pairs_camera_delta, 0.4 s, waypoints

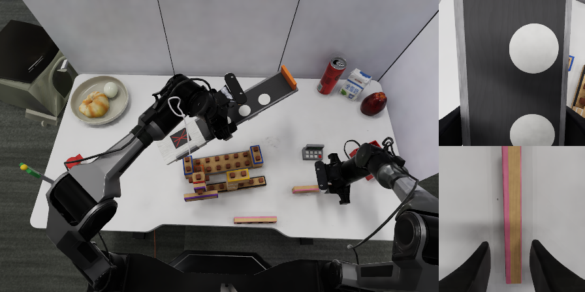R 320 119 821, -16 42 89, -6 -91 41, 29. L 13 -72 708, 33 11 94, 45 85 -26, 70. Camera 859, -1 -42 -91

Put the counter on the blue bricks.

R: grip=+1 | L: position x=+32 y=+67 z=+81 rotation rx=-7.1 ry=-1.5 rz=+18.6 grip=-41
